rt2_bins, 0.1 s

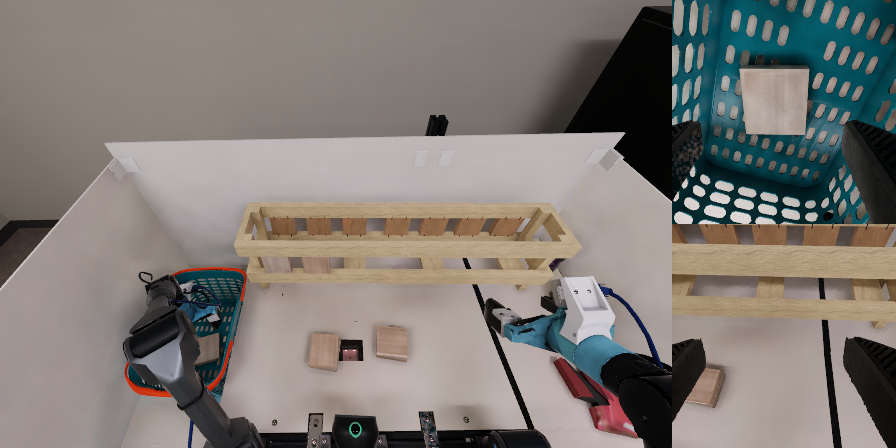R 203 -276 495, 79 4 -61, 4 -100 -1, 95. L 314 519 128, -2 2 -100, 27 -96 -2, 94. Camera -49 71 1009, 67 1 -74, -1 -100 -2

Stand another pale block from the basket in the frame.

0 128 128 128 128 128 128 0 126 128 123 128 130 128 0
